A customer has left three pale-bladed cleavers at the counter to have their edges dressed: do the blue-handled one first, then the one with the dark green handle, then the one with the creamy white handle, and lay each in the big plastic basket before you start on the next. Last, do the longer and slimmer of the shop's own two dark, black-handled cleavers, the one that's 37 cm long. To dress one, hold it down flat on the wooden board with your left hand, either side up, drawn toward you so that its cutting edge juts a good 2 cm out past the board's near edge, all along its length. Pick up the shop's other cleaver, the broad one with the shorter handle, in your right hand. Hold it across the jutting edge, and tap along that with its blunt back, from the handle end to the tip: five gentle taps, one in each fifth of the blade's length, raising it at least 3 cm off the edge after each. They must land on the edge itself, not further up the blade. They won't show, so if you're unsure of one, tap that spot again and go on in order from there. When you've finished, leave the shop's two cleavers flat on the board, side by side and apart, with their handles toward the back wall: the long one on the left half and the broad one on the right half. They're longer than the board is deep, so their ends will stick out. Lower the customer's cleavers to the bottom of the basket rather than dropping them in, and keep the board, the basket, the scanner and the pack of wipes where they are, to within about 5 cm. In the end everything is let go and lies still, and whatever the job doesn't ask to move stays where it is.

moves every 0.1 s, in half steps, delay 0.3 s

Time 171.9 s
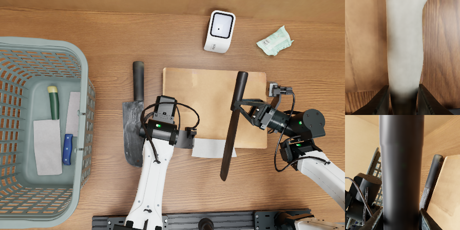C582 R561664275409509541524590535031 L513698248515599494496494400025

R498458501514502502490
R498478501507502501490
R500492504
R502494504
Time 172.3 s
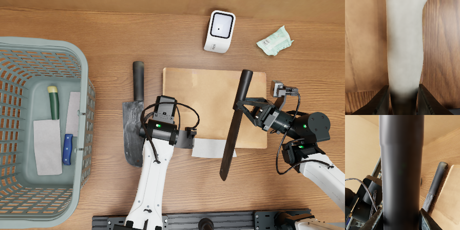C582 R561657275410504543524587542031 L513698248515599494496494400025

R502494504
R501494502
R501496502
R501496502
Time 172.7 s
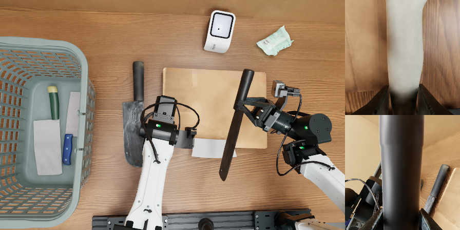C582 R561656275410504543524587543031 L513698248515599494496494400025

R501496502
R501496502
R501496502
hold
R501496502
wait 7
R470512501 L501508502
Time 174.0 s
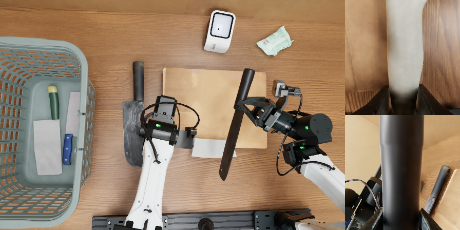C582 R561655275410503543524586544031 L513698248515599494496494400025

R440524504 L500516504
R423534505502500499490 L499528498
R425552510 L499536494
R445562514492508497490 L498530486
R456556518494510496490 L495526476494500501490
R470568516496508495490 L496518478494500501490
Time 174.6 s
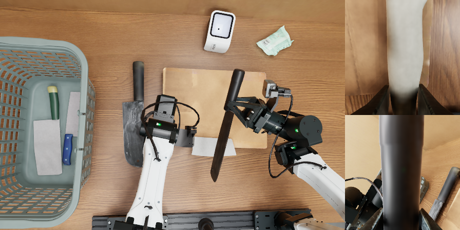C582 R551654274409500541522584549031 L514699250515599495496496400025

R481584516497506497490 L497518479494500501490
R496608511494506496490 L497512479494500501490
R504624505489504494490 L495508480494500501490
R510626498487502495490 L495508480
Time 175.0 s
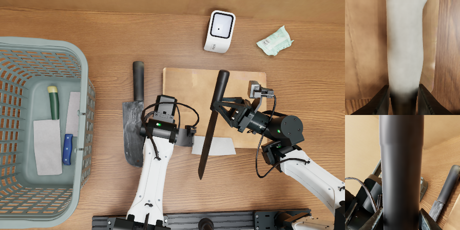C582 R544659275409500542523584549031 L514700250515599496496496400025

R516628492486502493490 L497508479
R515602489483502492490 L498508481
R511576486483500492490 L496508482
R508502488489500494490 L495508480
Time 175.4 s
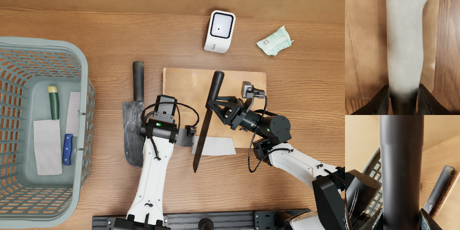C582 R544670277410497543522583552031 L514700250515599496496496400025

R501450488490500493490 L496508482
R521410488 L498508481
R541376488510502502490 L496508486
R544454491508502503490 L496508486
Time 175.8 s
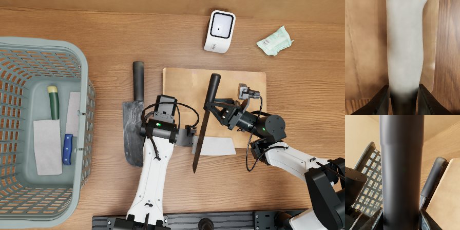C582 R544676277410504543525586544031 L514700250516599496496496400025

R539546493 L495508489
R524616491492498497490 L496506491
R516658488479496492490 L496506491
R517656485476496491490 L496506491
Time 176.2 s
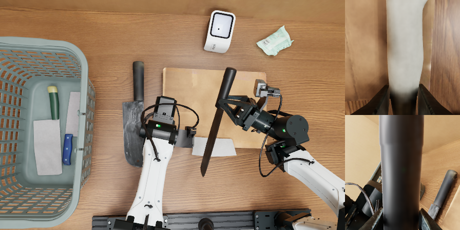C582 R549657277411498545524583551031 L514701249516599495496496400025

R522632485481498493490 L497506493
R517594485485498496490 L497506493
R512570483485500496490 L495506494
R504508485490500492490 L495506494
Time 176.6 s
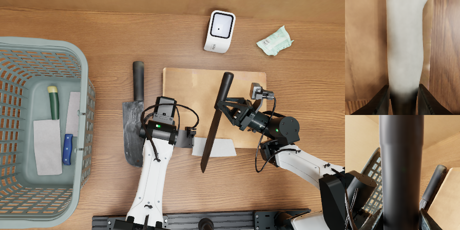C582 R551671277410499544524583551031 L514701249516599495496496400025

R500456485490500492490 L495506494
R518414483 L497506493
R540380486510500502490 L497506495
R541464490507500501490 L497506495
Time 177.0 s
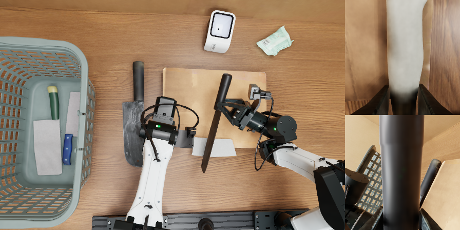C582 R552675277410503544525586544031 L514701249516599495496496400025

R538554496 L496506495
R523616494491498495490 L496506495
R516652488480496494490 L496506495
R517648483478496495490 L496506495
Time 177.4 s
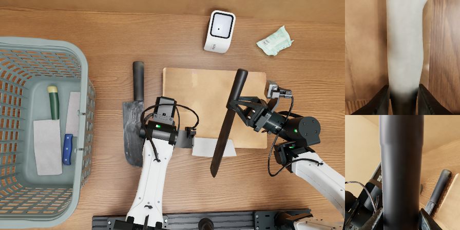C582 R557657276411498545524583551031 L514701249516599495496496400025

R519630484480498496490 L496506495
R517596483483498497490 L496506495
R512572483484500494490 L497506495
R503508483490500492490 L497506495
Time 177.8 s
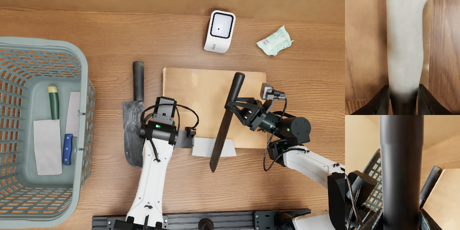C582 R559671277410498544524582551031 L514701249516599495496496400025

R499454483490500493490 L496506495
R518410483 L496506495
R539384489509502500490 L496506495
R543470493 L496506495
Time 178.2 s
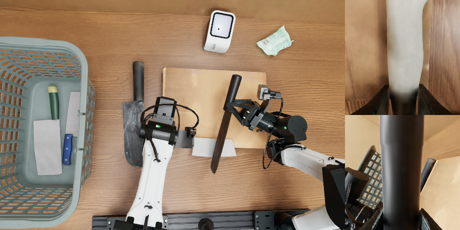C582 R560675277410503543524587544031 L514701249516599495496496400025

R537554498 L496506495
R522612494492496497490 L496506495
R515648489480496496490 L496506495
R517644483478498495490 L496506495
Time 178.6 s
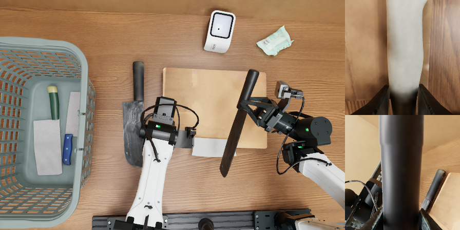C582 R565658276411499545524583550031 L514701249516599495496496400025

R518630483480498496490 L496506495
R514594483483498497490 L496506495
R509568482486500498490 L496506495
R503502483491500495490 L497506495
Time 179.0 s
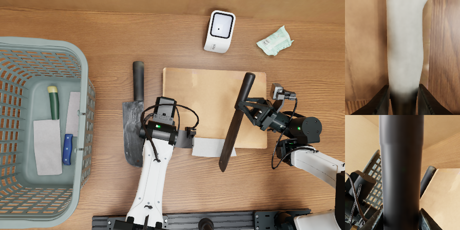C582 R567671277410499544524582551031 L514701249516599495496496400025

R498450486491502495490 L498506496
R516412486 L497506497
R537388489508502498490 L497506497
R540474497 L497506497
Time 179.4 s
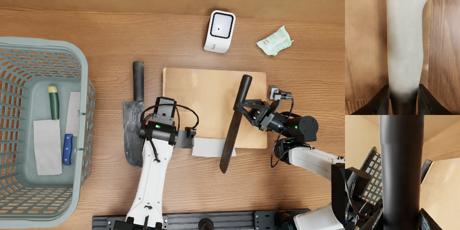C582 R568675277410502543523586545031 L514700249517598495496496400025

R536556501 L497506497
R521614497490496498490 L497506497
R514642491479496499490 L497506497
R515636484479498499490 L497506497
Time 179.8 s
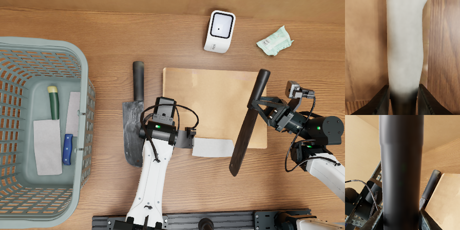C582 R573658277411499545525582551031 L514701249517598495496496400025

R518626481480498500490 L497506497
R513596481480498500490 L497506497
R509572481484500499490 L497506497
R501506484491500495490 L495506498
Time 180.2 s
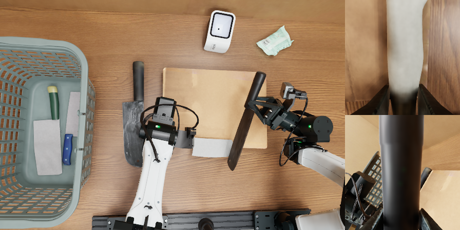C582 R575671278410499544524582552031 L514701249517598495496496400025

R497456484491502495490 L495506498
R497420484 L497506497
R499398487508502498490 L497506499
R508398494 L497506499
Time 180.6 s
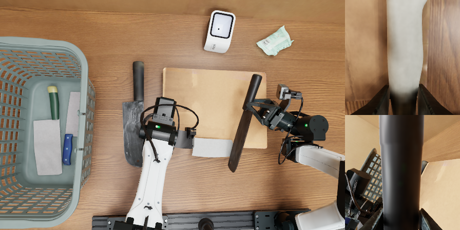C582 R575675277410502543523586545031 L514700249517598495496496400025

R516396501 L496506500
R532376503 L496506500
R548362504 L497506499
R552400498 L497506499
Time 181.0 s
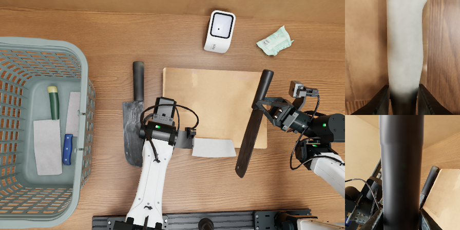C582 R576657276410503543524586544031 L514700249517598495496496400025

R544444491 L497506499
R524492489496494500490 L496506500
R508514494491494500490 L496506500
R500514496494494501490 L497506499
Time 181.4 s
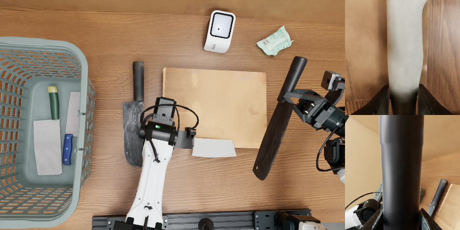C582 R583635277411501546526584547031 L514700249517598495496496400025

R501510497 L497506499
R502508499 L497506499
R503508501 L496506500
R503508503 L496506500
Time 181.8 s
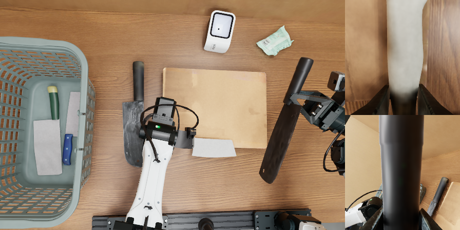C582 R585634276411502545525585546031 L514700249517598495496495400025

R502508504 L497506499
R502508504 L497506499
R500508504 L497506499
R500508504 L497506499
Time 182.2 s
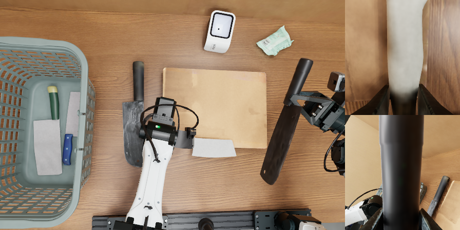C582 R585634276410502544524585547031 L514700249517598495496495400025

R501508506 L497506499
R500508504 L496506500
R502506504 L496506500
L497506499
L497506499
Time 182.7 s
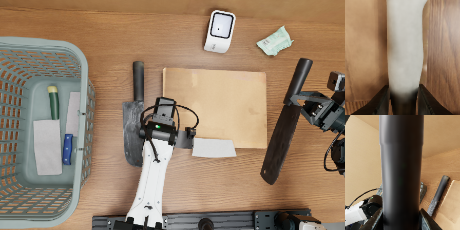C582 R585634276410502544524585546031 L514701248517598495496495400025

L497506499
L497470499
L497436499
L492382517507496501490
L499334560527490492490
L493306589547478483490
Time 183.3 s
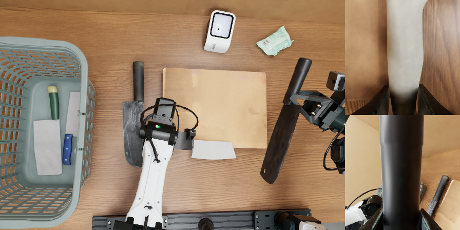C582 R585635276410502544524585546031 L513700245514598489496489401025

L477296597558466478490
L461300591561456474490
L456306582562454471490
L452310568563456469490
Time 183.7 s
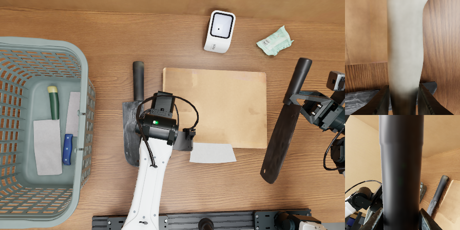C582 R585635276410502544524586546031 L508684246511599487501487401025

L450306558564458468490
L444302546570460470490
L442298536571462472490
L433298518570460476490
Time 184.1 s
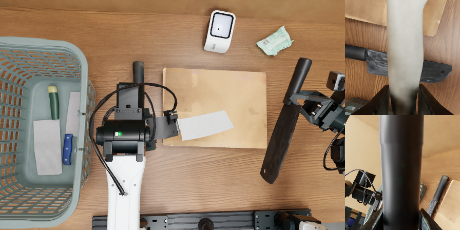C582 R585635276410502544524586546031 L496663256517598511526506404025

L426300506570460481490
L413336483562454487490
L404368469557450489490
L396396456545446492490
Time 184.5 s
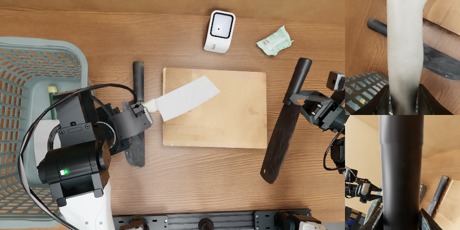C582 R585635276410502544524586546031 L480643261517591537550524417025

L395418445532444494490
L400434436524442495490
L402438431522440496490
L406444420520440500490
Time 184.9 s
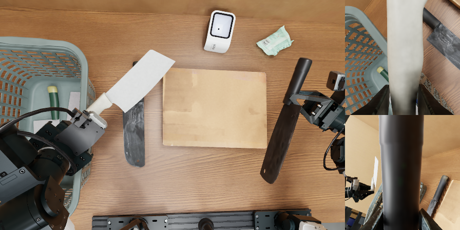C582 R585635276410502544524586546031 L458633254504584554574534442025

L409450412519438502490
L419466410517440503490
L423478410516442506490
L450494439518458511490
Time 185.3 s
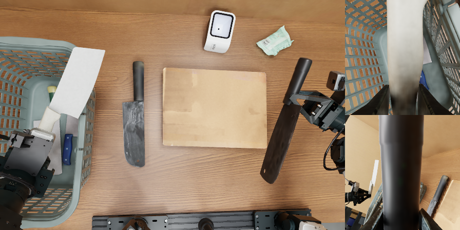C582 R585635276410502544524586546031 L438633242488585551591530471025

L475510465517474514490
L502486490519490513490
L507456501520496515490
L502430508523498520490
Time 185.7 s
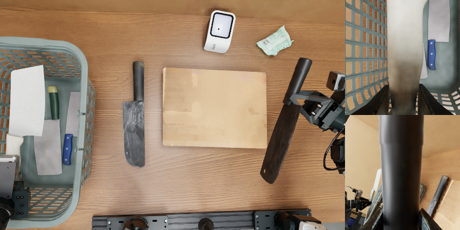C582 R585635276410502544524586546031 L424642227477587543596527499025

L501426511523500520490
L502428510522500519490
L501430511522500519490
L502436510520500515490
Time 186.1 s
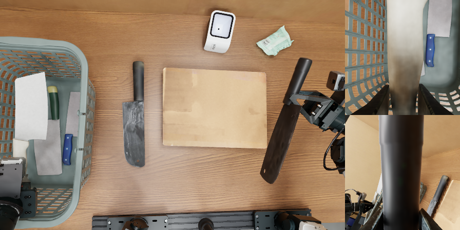C582 R585635276410502544524586546031 L425648225477588542597525501025

L502450510516502510490
L498468510510502507490
L497482508506502504490
L497492503
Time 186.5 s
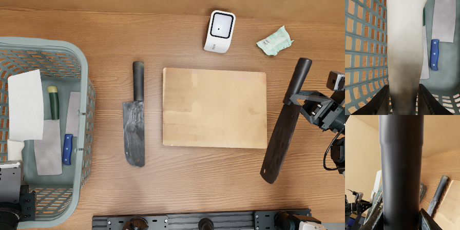C582 R585635276410502544524586546031 L425642225471584547595531504025

L498494501
hold
hold
hold
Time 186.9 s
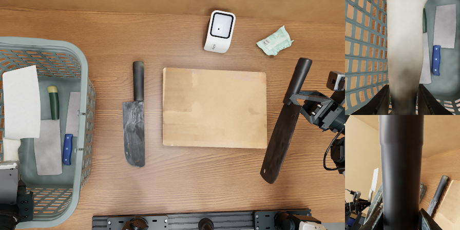C582 R585635276410502544524586546031 L425639227470581550595532504025

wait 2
L500522504493500494490
L499544507490500489490
L501588513481500478490
L503634516469500466490
L515680513457502456490
L523700507454502453490
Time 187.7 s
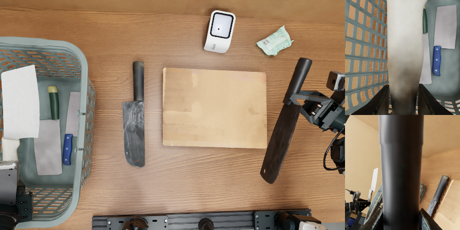C582 R585635276410502544524586546031 L424639227470581550595532504025

L530700493454500457490
L534696484456500461490
L535690471458498467490
L535682462462496469490
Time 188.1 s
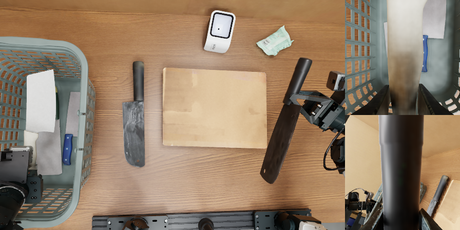C582 R585635276410502544524586546031 L425662230488592537599514499025

L533656463469496477490
L533632467478498481490
L532602474483500486490
L533586476485502487490
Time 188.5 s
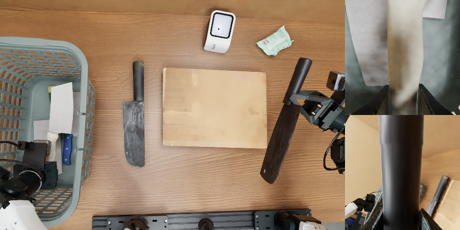C582 R585635276410502544524586546031 L426688229500597523600500500025

L533566476485502487490
L533550476485502487490
L531542477486502489490
L531540477486502489490
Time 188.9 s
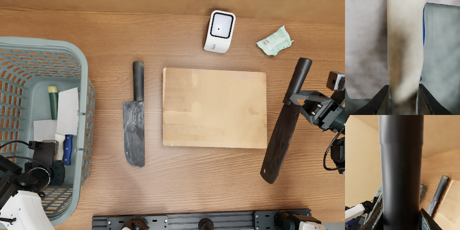C582 R585635276410502544524586546031 L427699228502598520600498501025

L531540477486502489490
L531538477486502489490
L527532481487502491490
L517518490493502494490
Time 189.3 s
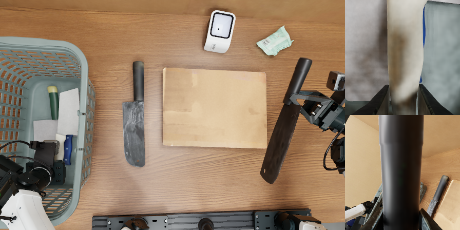C582 R585635276410502544524586546031 L427701228502598520600497501025

L509506496
L505502497
L504502500
hold
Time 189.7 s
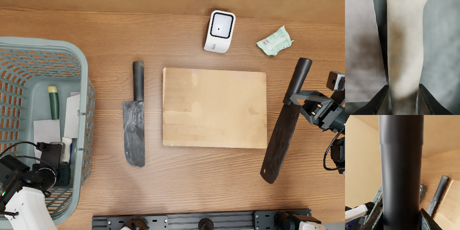C582 R585635276410502544524586546031 L430705225506599515600494501025

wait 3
L502506499
L502514499
L502518499
L496516502
L496512502501500502534
L498512501500500500534
L499510498498500501525
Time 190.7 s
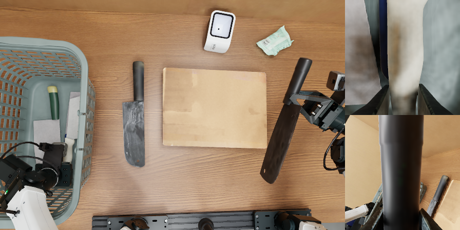C582 R585635276410502544524586546031 L431707225508599514600492500025

L499506498
L497506499
L497504499
L499504498
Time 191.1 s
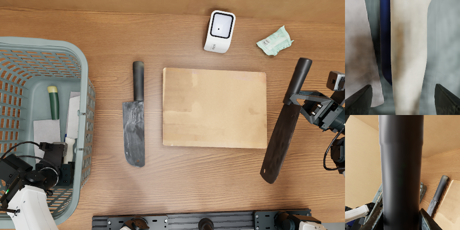C582 R585635276410502544524586546031 L431707225507599515600492500058

L498470496
L497434495
L488382503503500505500
L464334521513500518500
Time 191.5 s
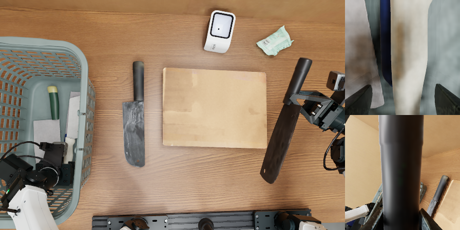C582 R585635276410502544524586546031 L431708225507599514600492500058

L450316554523500531500
L451320576528498536500
L465336596531496534500
L474342605532494531500
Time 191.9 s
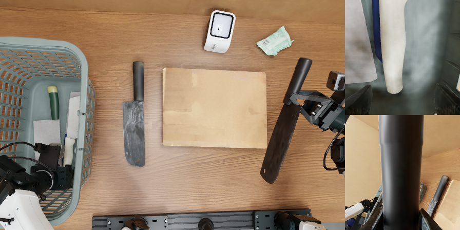C582 R585635276410502544524586546031 L432693224511599512599489500058

L486344608538492529500
L494342611541490527500
L508346609543490522500
L517342609547490520500
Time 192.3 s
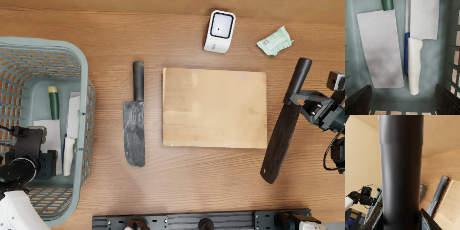C582 R585635276410502544524586546031 L427670240496597525600505498058

L530346607548492513500
L542350604548494509500
L561360602547498502500
L576374602545502497500
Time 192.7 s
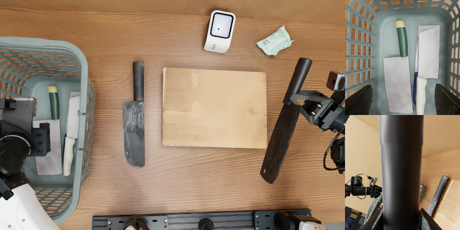C582 R585635276410502544524586546031 L429649259484588544598517502058

L600410597539506489500
L618438593534510482500
L637464582520514477500
L647478575512516474500
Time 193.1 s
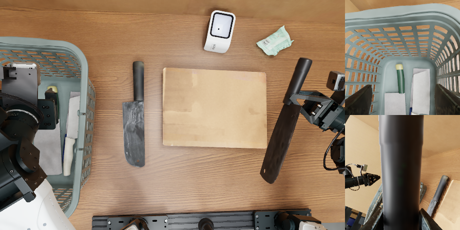C582 R585635276410502544524586546031 L440629276482575564598520504058

L649498570503516472500
L646510562496516473500
L627540551484510474500
L612566541476506476500
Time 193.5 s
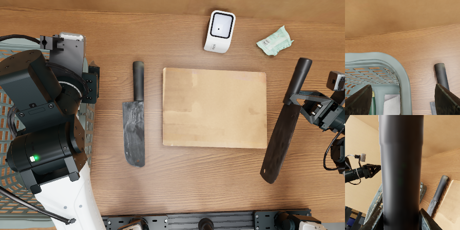C582 R585635276410502544524586546031 L465627291497571571599511494058

L574598527465496481500
L545616517457488489500
L514626502454482497520
L498628496455480503520
